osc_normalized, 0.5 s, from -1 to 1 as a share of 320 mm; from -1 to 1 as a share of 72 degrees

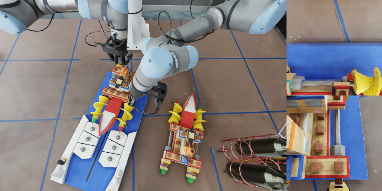R 333 -69 101, 25 -9 -97, -35 -94 0, 32. L 546 -4 141, -9 -24 -97, 94 -35 0, 31. Camera 795 8 705, -42 7 -91, 6 100 5

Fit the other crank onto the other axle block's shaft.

[0.022, -0.009, 0.001, -0.003, 0.000, 0.001, 1.00, 0.000, 0.000, 0.000, 0.000, 0.000, 0.000, 1.00]
